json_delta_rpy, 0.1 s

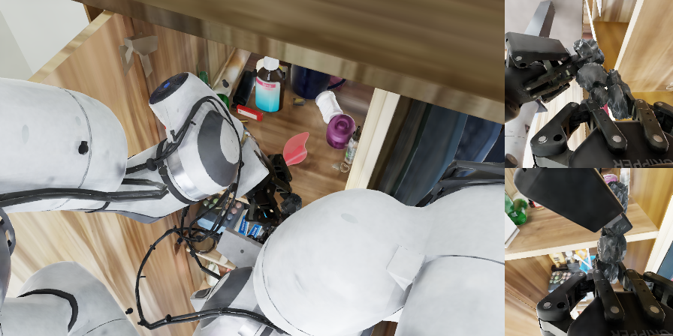R 308 59 -1, 89 -11 -45, -20 -97 -16, 25. L 338 40 63, 1 -54 -84, 99 -10 8, 43. Camera -105 6 835, 56 13 -82, 22 -98 0

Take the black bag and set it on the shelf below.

{"right": {"grip": 0.00}, "left": {"grip": 0.93}}
